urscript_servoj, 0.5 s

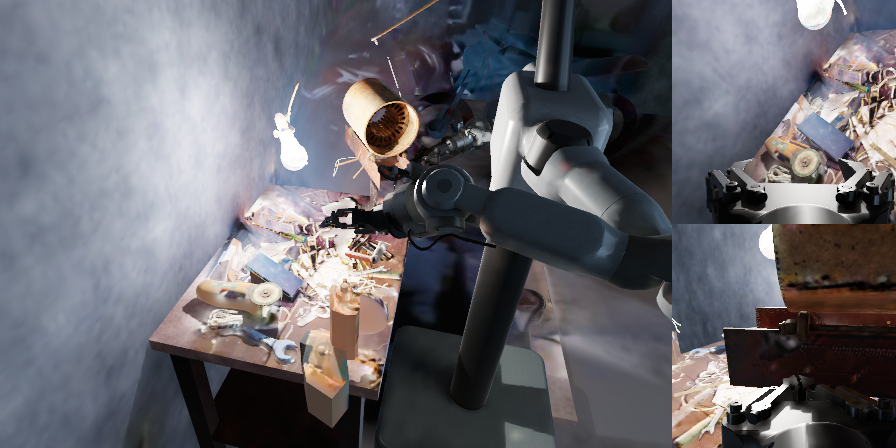R joints 57 -53 -111 116 43 8 -50, 321 -292 240, 72 65 -25, 67 -74 0, 4. L joints 144 -26 -119 -131 -42 24 37, 392 326 399, 71 -39 -58, -68 -58 -44, 89. Camera 210 1049 925, 21 -80 -57, -97 -25 0
servoj([0.9891, -0.9222, -1.9343, 2.0175, 0.7465, 0.1427, -0.8665]) # right
rq_move(245) # right
servoj([2.5111, -0.4523, -2.0854, -2.2844, -0.7412, 0.4261, 0.6473]) # left
rq_move(0) # left

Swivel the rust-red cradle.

servoj([1.1009, -0.9684, -2.1242, 2.1698, 0.6239, 0.0052, -0.5564]) # right
rq_move(246) # right
servoj([2.6071, -0.0663, -2.0207, -2.3018, -0.3892, 0.3899, 0.5207]) # left
rq_move(33) # left
